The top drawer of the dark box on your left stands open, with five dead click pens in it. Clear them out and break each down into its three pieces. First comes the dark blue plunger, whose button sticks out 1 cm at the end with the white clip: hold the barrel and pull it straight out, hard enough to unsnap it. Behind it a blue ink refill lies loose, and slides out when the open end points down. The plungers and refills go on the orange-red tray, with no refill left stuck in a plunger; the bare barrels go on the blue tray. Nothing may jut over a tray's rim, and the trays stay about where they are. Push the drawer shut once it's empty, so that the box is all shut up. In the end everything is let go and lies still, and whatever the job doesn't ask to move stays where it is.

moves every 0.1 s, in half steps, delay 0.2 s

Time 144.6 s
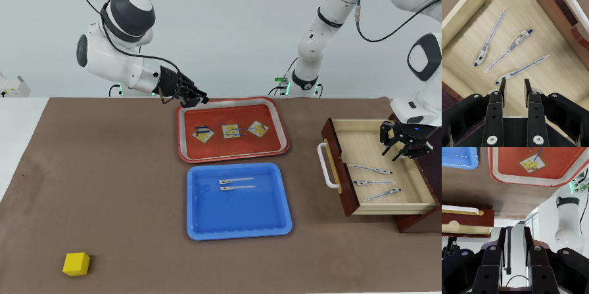C554 R492645399576562521474500596020e407579497 L626662358499600499426500567027e623588479

L488492532502440498500
L488492532502440496500
L486492532502440496500
L486492530502440496500
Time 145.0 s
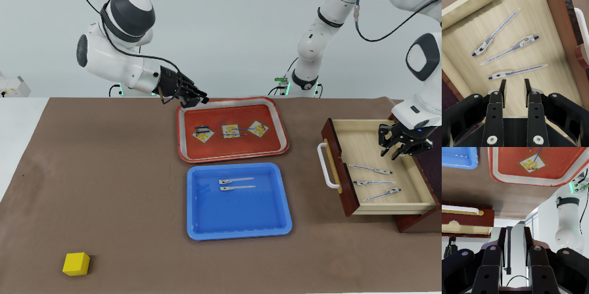C554 R492645399576562521474500596020e407579497 L624662358498600499410499545027e622588479

L486492532502440496500
L488492532502440498500
L488492532500440498500
L488492532500440498500
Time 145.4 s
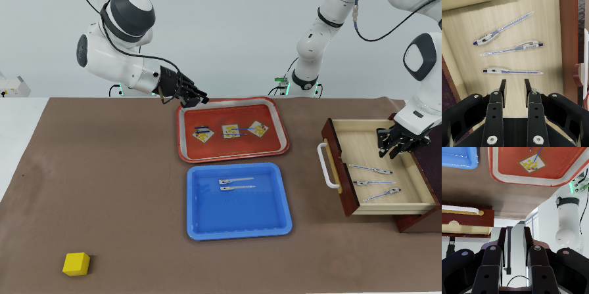C554 R492645399576562521474500596020e407579497 L623662358499600500401499515027e621587479

L488492532500440496500
L488492530500440496500
L488492528500440496500
L490494528500418496500
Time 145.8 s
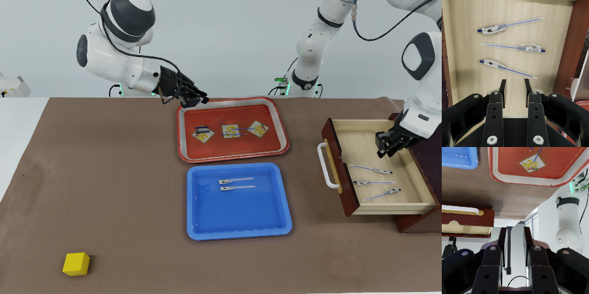C554 R492645399576562521474500596020e407579497 L622662359499600500401499487027e620587479

L492494528500396498500
L494494528500380498500
L494492526500374498500
L496492526500372498500
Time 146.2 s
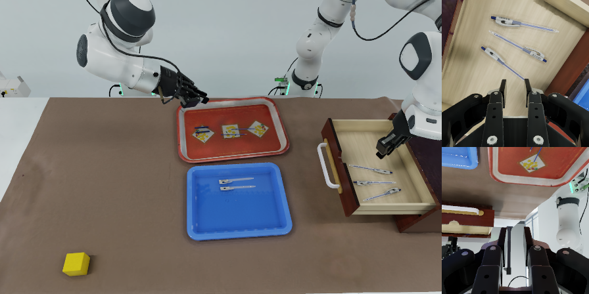C554 R492645399576562521474500596020e407579497 L621662359499600500414499448027e619587479

L494492526500372498500
L496508526500410498500
L498526526500446498500
L500548526500474498500
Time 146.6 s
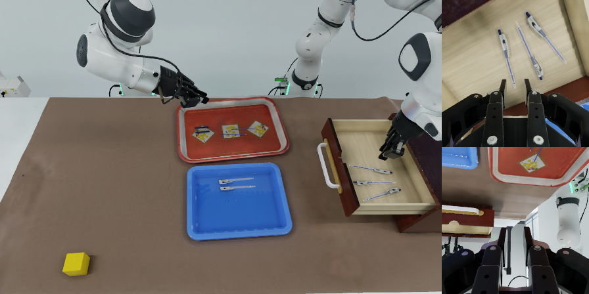C554 R492645399576562521474500596020e407579497 L621663359499600501460500408027e618587479

L500560524498484498500e472490518
L500560522498488498500e474490516
L496540522498490498500
L494528522498492500500
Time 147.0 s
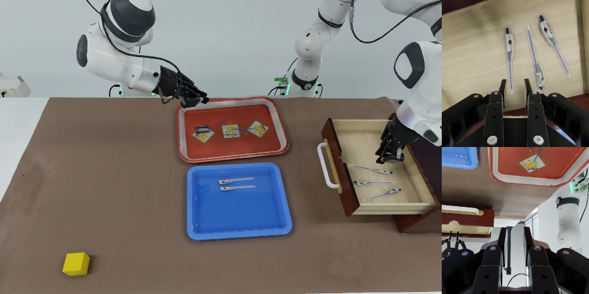C554 R492645399576562521474500596020e407579497 L622670360500600501473501404027e618587479

L496520522498492500500
L498520520498490500500
L498518520498490500500
L498518518498492500500
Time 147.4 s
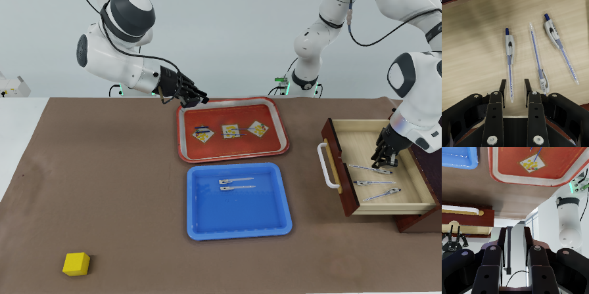C554 R492645399576562521474500596020e407579497 L622676360500600501473501404027e618587478

L498516516498492500500
L498516516498492500500
L498518514498492500500
L498514514498492500500
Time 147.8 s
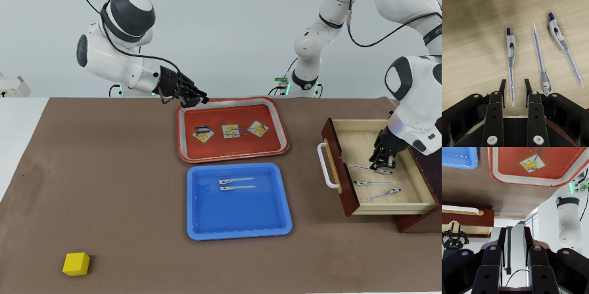C554 R492645399576562521474500596020e407579497 L622679361500600501473501404027e618587478

L498508512498492500500
L498504512498492500500
L498500512498492500500
L498500512498492500500
